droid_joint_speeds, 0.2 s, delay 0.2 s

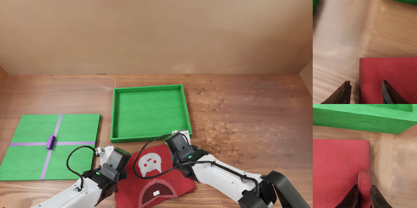R joints 34 98 46 -15 20 20, 322 -110 27, 49 -9 -87, 12 -98 17, 11. L joints -30 84 30 -16 -21 -43, 263 175 24, 46 14 -87, 31 -95 1, 33. Camera 62 5 783, 55 0 -83, -1 -100 0

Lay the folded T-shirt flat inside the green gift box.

[0.00, 0.00, 0.00, 0.00, 0.00, 0.00, 1.00, -0.01, 0.02, 0.02, -0.02, -0.01, -0.04, 1.00]
